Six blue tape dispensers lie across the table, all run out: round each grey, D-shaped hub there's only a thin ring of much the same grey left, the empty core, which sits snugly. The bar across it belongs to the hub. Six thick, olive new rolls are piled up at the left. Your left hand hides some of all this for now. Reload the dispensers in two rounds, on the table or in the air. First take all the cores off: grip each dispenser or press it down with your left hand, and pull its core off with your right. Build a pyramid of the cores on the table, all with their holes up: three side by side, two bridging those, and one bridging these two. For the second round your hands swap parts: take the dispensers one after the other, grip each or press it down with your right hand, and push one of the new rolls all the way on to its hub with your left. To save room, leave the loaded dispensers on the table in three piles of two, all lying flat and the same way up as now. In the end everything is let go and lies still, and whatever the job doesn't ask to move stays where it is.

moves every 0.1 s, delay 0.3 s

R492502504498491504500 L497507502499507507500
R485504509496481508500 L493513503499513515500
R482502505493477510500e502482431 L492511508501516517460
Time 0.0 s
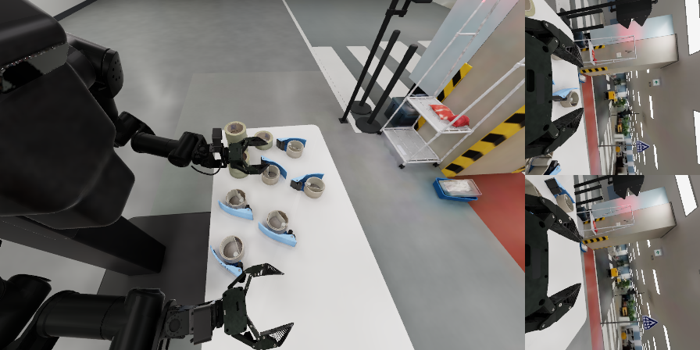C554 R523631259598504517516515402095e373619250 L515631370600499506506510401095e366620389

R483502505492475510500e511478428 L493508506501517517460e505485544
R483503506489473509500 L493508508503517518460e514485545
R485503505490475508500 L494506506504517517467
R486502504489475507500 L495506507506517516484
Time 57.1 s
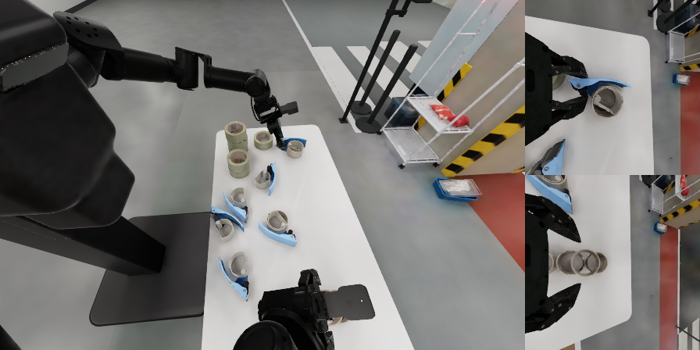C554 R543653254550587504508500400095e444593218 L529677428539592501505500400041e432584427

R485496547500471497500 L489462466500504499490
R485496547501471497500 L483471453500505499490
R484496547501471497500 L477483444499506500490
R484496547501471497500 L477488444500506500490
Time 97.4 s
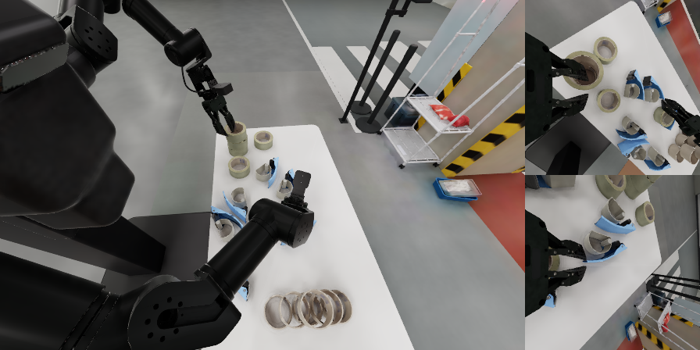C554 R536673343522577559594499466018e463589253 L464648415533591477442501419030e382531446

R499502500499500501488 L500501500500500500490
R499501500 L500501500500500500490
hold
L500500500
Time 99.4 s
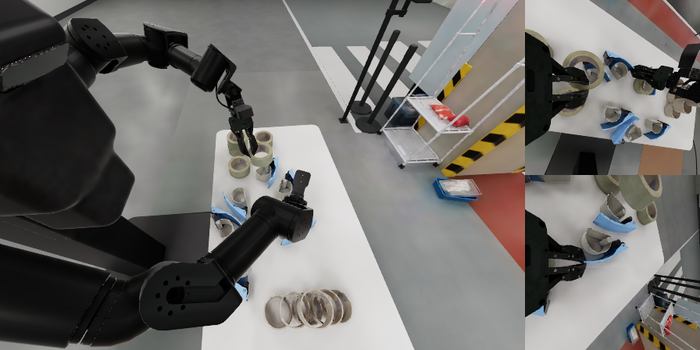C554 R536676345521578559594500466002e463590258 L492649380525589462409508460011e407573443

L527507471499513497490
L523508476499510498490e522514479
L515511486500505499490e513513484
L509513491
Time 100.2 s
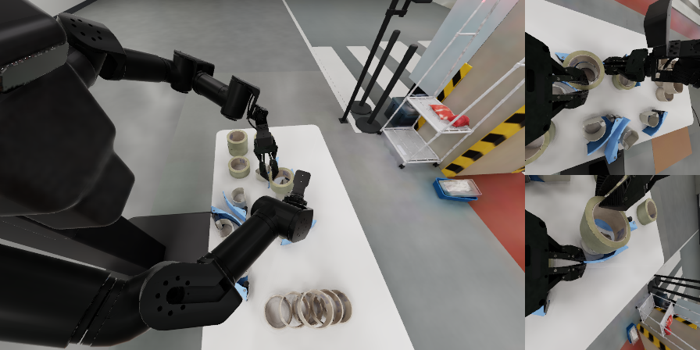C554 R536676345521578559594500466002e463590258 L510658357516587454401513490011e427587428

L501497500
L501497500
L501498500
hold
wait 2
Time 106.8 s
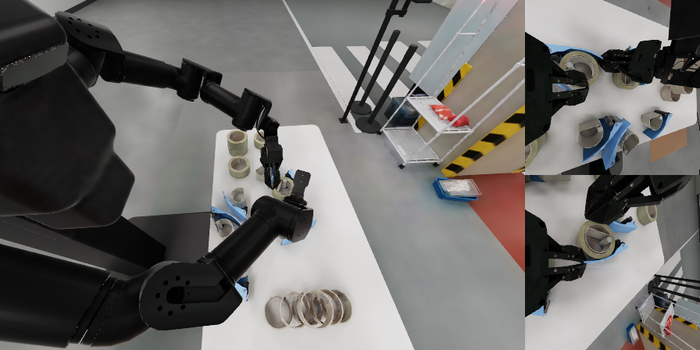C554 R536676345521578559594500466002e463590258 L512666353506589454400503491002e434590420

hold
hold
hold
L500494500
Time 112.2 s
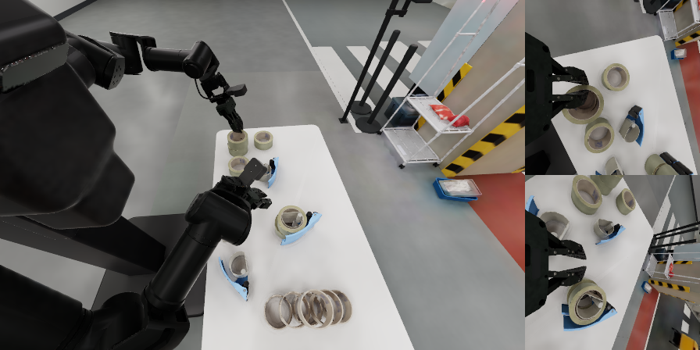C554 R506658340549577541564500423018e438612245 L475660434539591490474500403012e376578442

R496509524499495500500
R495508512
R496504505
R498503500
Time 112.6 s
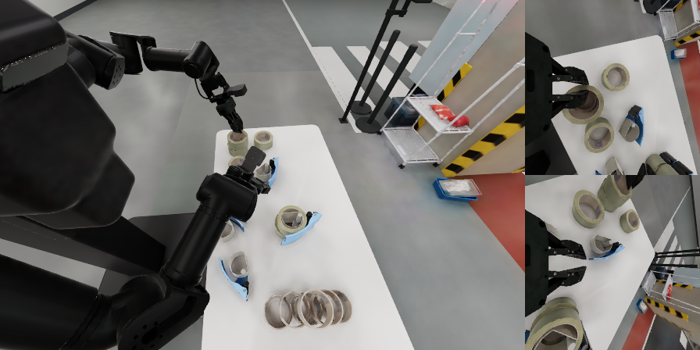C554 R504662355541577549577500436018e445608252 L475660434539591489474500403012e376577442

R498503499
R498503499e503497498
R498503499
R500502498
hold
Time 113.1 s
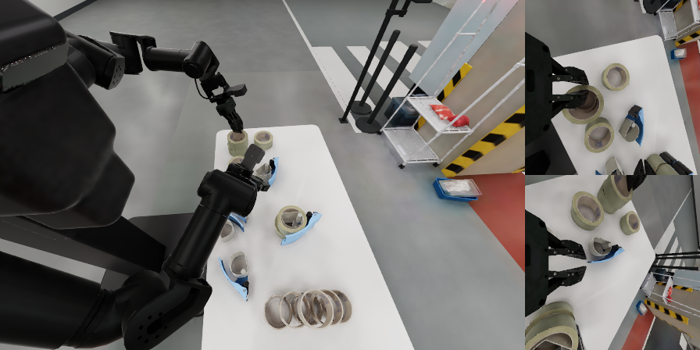C554 R503663358541577549578500437018e446608254 L475660434539591489474500404012e376577442

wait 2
R503512507500501501500 L500496500
R508524513 L500492500
R509526517 L506485488498492500490
R510523516 L512479476497485500490
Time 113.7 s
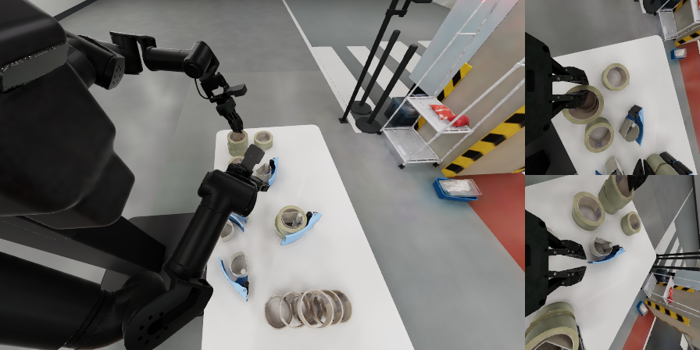C554 R504664358541577549577499437018e447607255 L475660434539591489474500404012e376578442

R509517514 L524483460495480498490
R506514511 L530490454494476497490e526535483
R503507507500500500482 L532497445492472497490e519521488
R500501503500500500482e507494500 L528500443493468499490
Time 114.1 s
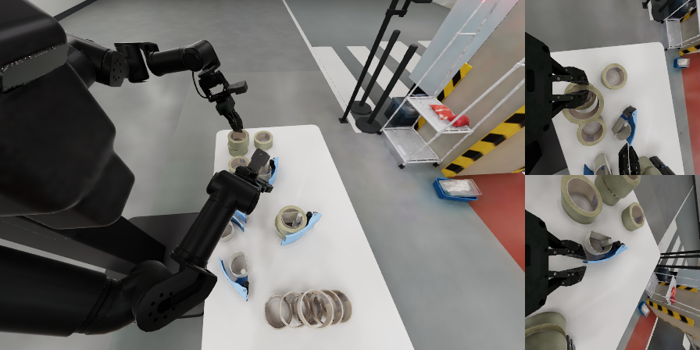C554 R508674363540578548577500436018e448607260 L477655429540592494488499401012e380586439

R500498502500500500488e508493497 L522505443492468501490e516532475
R502499499 L520504442492472500490e516534470
R502499500 L517504452495482498490
L515505466497486497490
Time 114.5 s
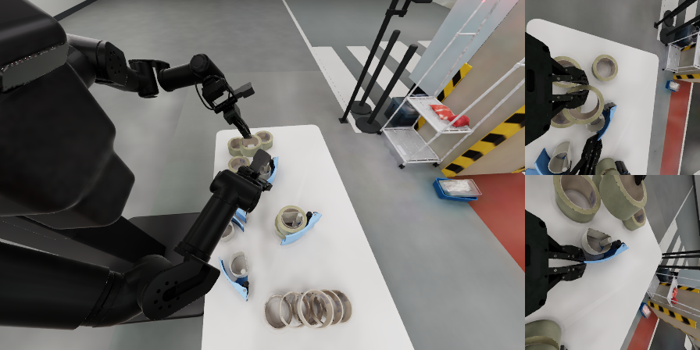C554 R508676366540578549577501436002e449606263 L488653413545589504523492403012e387598432

L510509477498492498490
Re506495497 L506513485499497499490e504501499
Re506495497 L504508494e503495507
R503500498 L500504499
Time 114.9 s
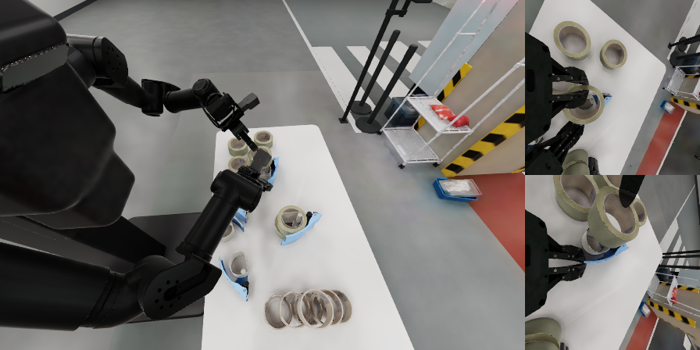C554 R509676365540578548577499436002e450605262 L494655397545589511548486414011e391609421

hold
hold
hold
hold
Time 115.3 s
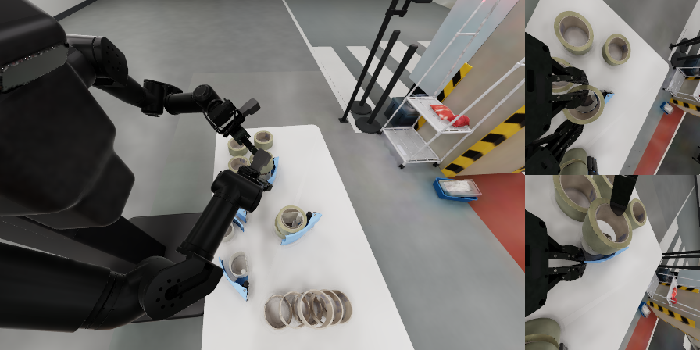C554 R509676365540578548577499436002e451604262 L495658394545588511550485415011e392609421

hold
hold
L500503499
L500505497499500501490
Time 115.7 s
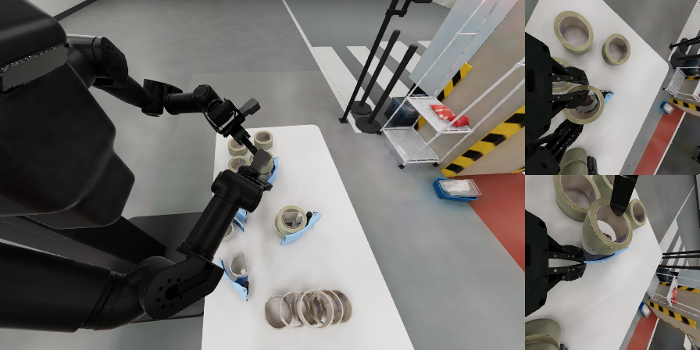C554 R509676365540578548577500436002e451604262 L495658394546588511550485415011e392609421

L499505497
L500504498e501494507
L500505499e500493508
L502504497
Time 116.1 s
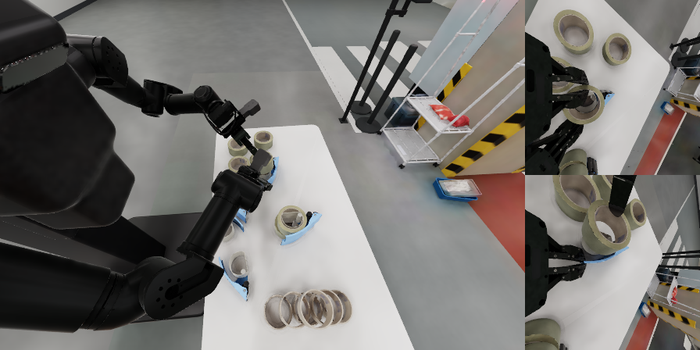C554 R509676365540578548577500436002e451604262 L495659394545589511550485415011e392609421

L504502495
L506499494
L505499494
L503502496501500501490e508496504
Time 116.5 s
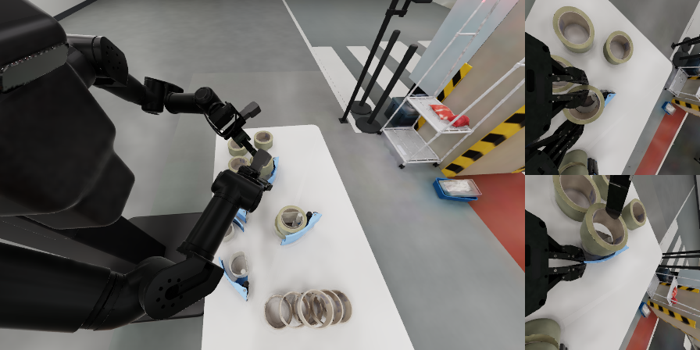C554 R509676365540578548577500436002e451604262 L495661393545589510550485415011e393608422

L501505498502500502490e510495506
L500507499503501503490
L500506499503500503490
L501503499
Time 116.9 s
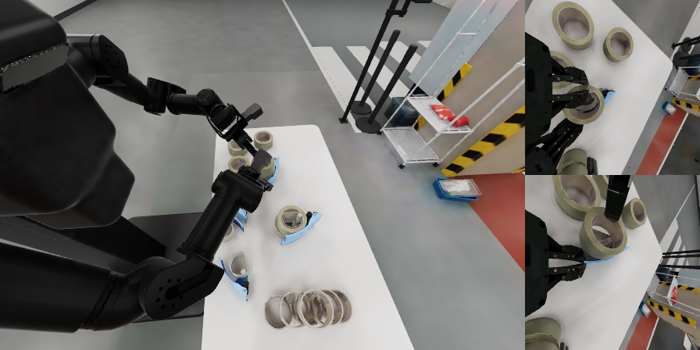C554 R509676365541578548577500436002e451604262 L497661391544589511550486415011e395608422

Le502498502
Le501497504
hold
hold
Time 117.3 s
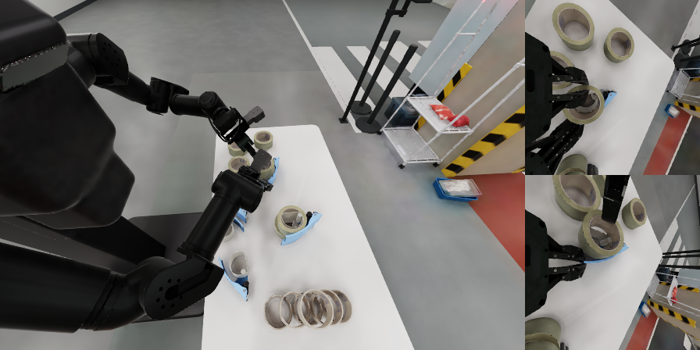C554 R509676365541578548577500436002e451604262 L497663391541590514551490414011e398608422

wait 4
L500505499501501501490
L500511499503501502490
L500515499504500504490
L499515500505500505490
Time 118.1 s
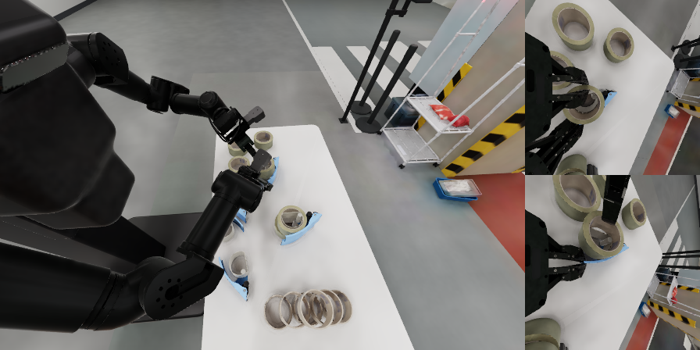C554 R509676365540578548577500436002e451604262 L497663391541590514551491414011e398607422

L500510500503500503514e509497502
L499506500501500501514e505494507
L500495502500500500512
L499488500500500501505
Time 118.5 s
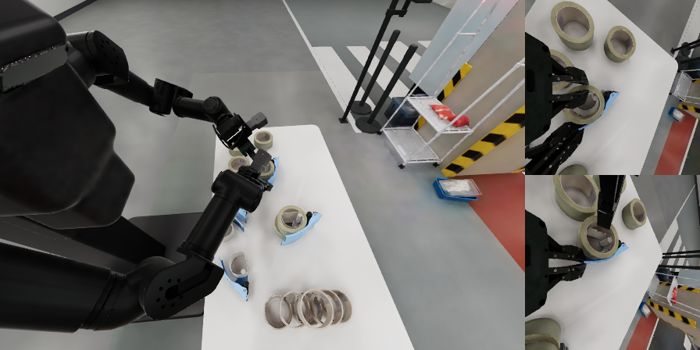C554 R509676365540578548577500436002e451604262 L497668391537591519550497414012e401608421

L501489500500500500483
L502496500501500500482
L500507501501500500487e503493507
L499513500e502493507
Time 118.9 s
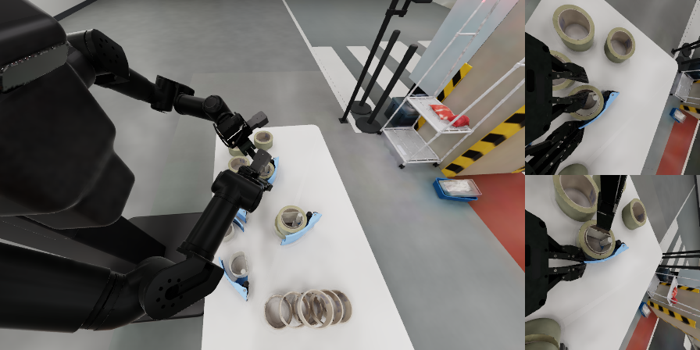C554 R509676365540578548577500436002e451604262 L497666391536591519551498414022e403606423

L495511500
L493505495
L493496495
L494488495
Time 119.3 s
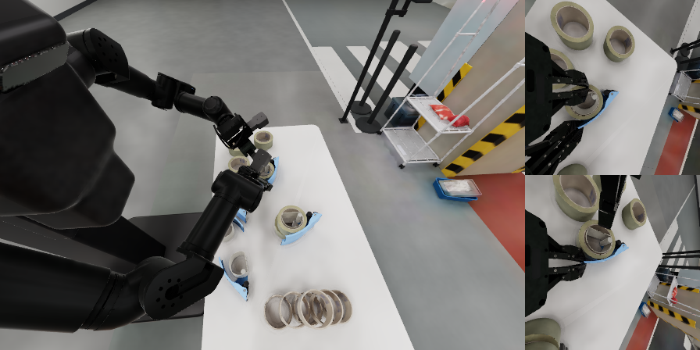C554 R509676365540578548577500436002e451604262 L498668391537591519550498414003e404604424

L497490498e502493507
L499496501e502493506
L499501501
hold
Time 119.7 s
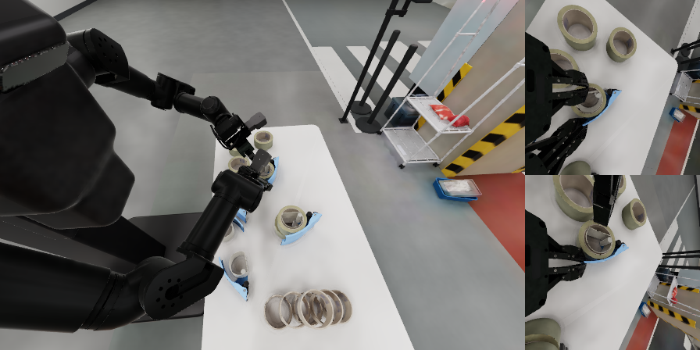C554 R509676365540578548577500436002e451604262 L496665389537591519551498414002e404604424

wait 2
R500500500500500500514 L499495501
R500500500500500500510 L499489501
R490480487500500500508 L482486492500511500532
R480461475 L464488482501523501532e484469530
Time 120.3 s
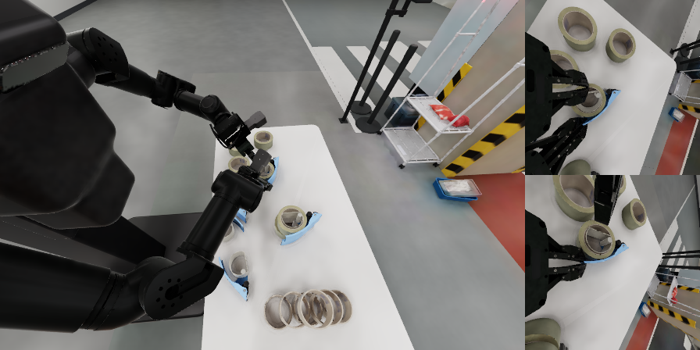C554 R509676365540578548577500436003e451604261 L495665389536591519550498414002e404602426

R483465465501488499508 L453501479502527501525e481466530
R485478462501476499507 L453511479502526501509
R494492452498472498506 L459514483501519502500
R495498454498471498500 L470510488501512502500
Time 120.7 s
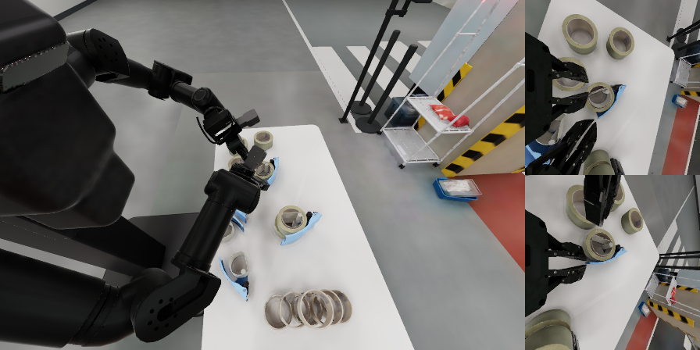C554 R502667361538578551579501439012e452602253 L487660384540591512532499405029e401596433

R496502453497471498500 L484505494501506501500
R494504453497471499500 L493502498
R495504454498471499500 L498501500
R496506453498471499500
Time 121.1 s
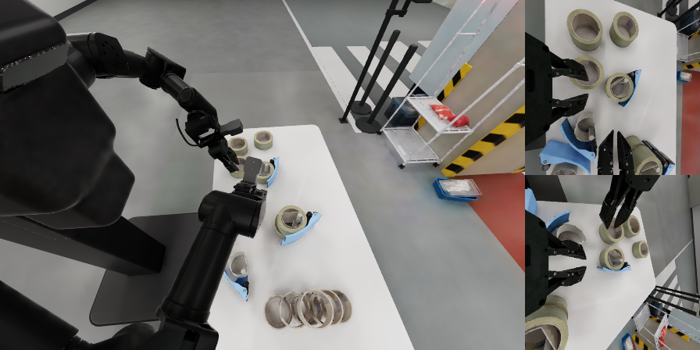C554 R497662346514576563597502477018e456591234 L474664378540591504509500400034e395589438

R496506453498472499500
R496506454498472499500
R496505455498472499500
R496505457498472499500
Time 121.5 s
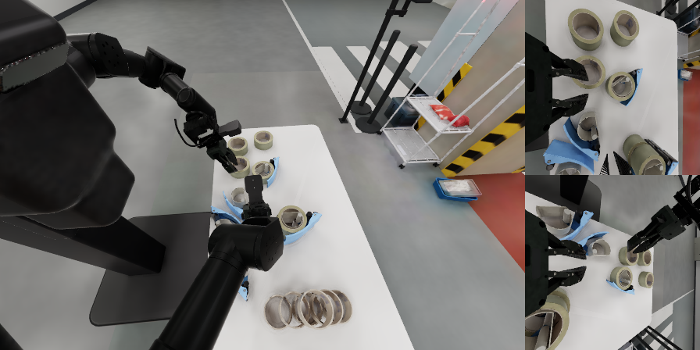C554 R492662330486576563598500522018e458580224 L473664378540591504508501400034e395588438

R498504465499481499500e499504502
R499504472499490500500e496505497
R499502484500497500500 Le501496502
R502502493 Le501496502
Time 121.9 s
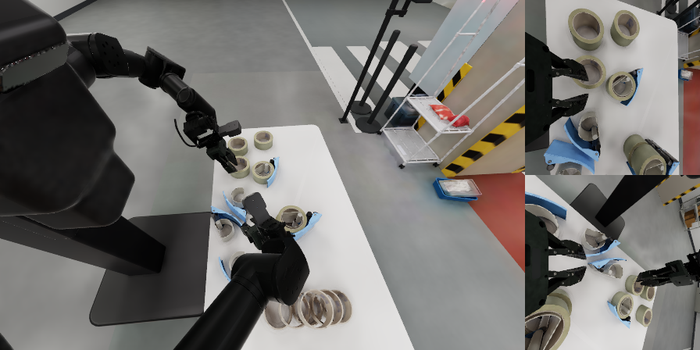C554 R488663314463577551581500559018e459578223 L473664378540591504508501400034e395588438

R501501498 L502499501
R501501498
R501502498
R501502498
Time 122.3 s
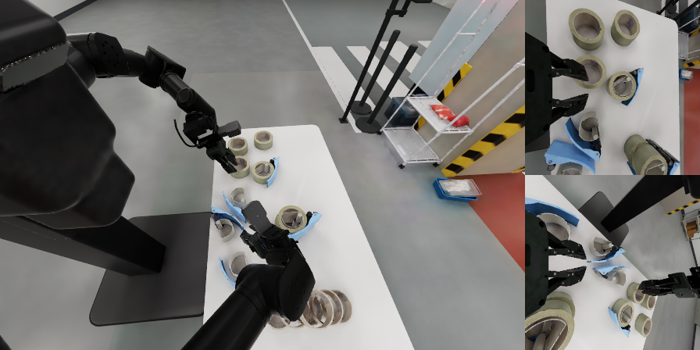C554 R488663309460577549577500564018e458579223 L472665378540592504508501400034e395588439

R501501499
hold
hold
hold
R498506500499502500500 L505510502
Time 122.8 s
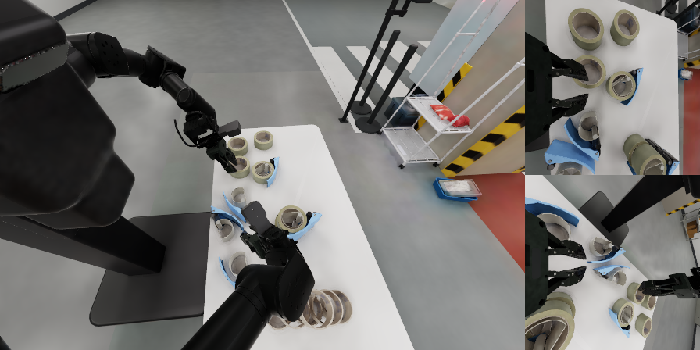C554 R488663309460577549577500564018e457579223 L473664378540591504508501400034e395588439

R494512500499505500500 L509520504499500499500
R486522509500503501500 L509521503
R482530516 L505518502
R483526518 L502510499500500501466
R486519514 L501503500500500500466
R493510507500499500482 L501500500500500500475
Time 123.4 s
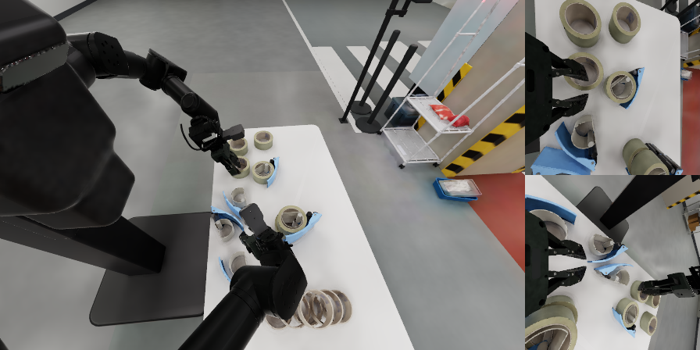C554 R486669310463578551580500559018e456581222 L476671379541591503508500400034e396590437

R496504503499499500482 L500500500500500500489
R499500502500500500488 L499500500500500500489
R499500502 L499500500500500500489
R498500502
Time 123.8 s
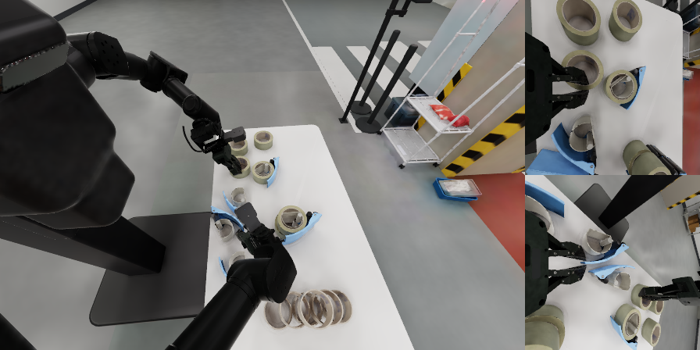C554 R482676314462578550580500560007e456585226 L476672379541591503508499400012e396591437

R498500501
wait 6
L500496500
L500492500
L499475492501507500490
L497460484502514500490
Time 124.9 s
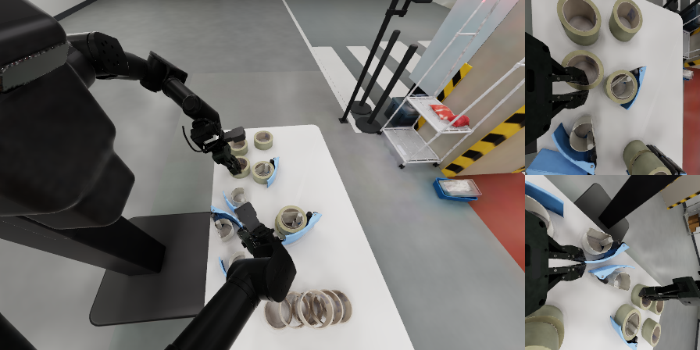C554 R482676315462578550580500560002e456585226 L476672379541591503508499400012e396591437

L496457467502521498490
L491463454503525498490
L485472443503528499490
L486477441502528499490
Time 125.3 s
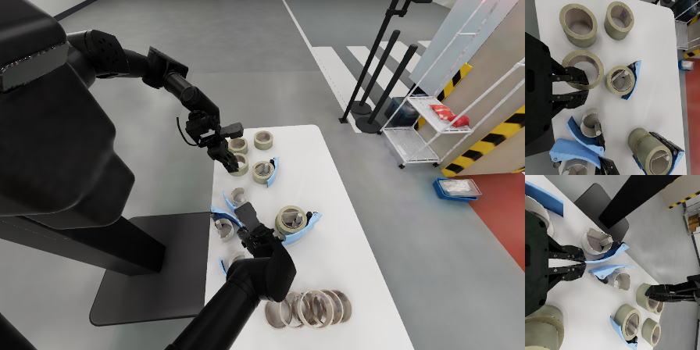C554 R482676315462578550580500560002e456585226 L473662375539592499495502400012e399589437

L485480440502528499490
L485481441503528498490e551505473
L484482441503528498490e555497471
L484483443503529497490
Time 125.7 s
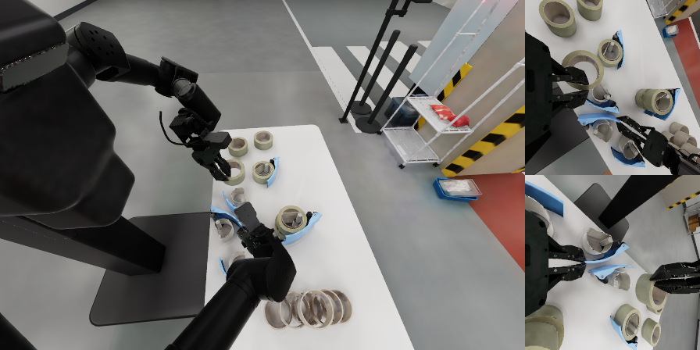C554 R482676315462578550580500560002e456585226 L467652353537592489458506410012e412594430

L483488442503528497490
L483492442503527497490e552487455
L485503449503526497490
L488513456503524497490
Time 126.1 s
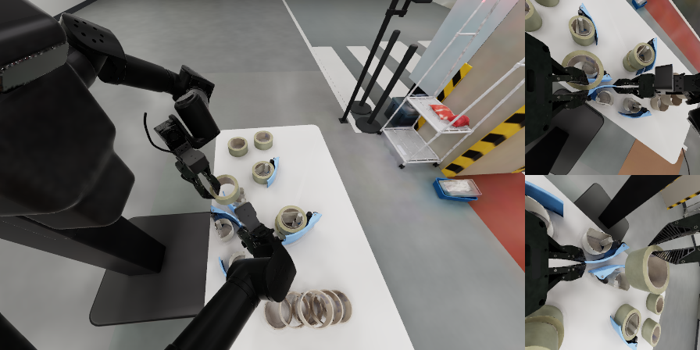C554 R482676315462578550580500560002e456585226 L459645329532592478426510433012e432596417

L492523471502517498490e516498473
L495527482501512499490e508498486
L500525494501507499490
L499521497
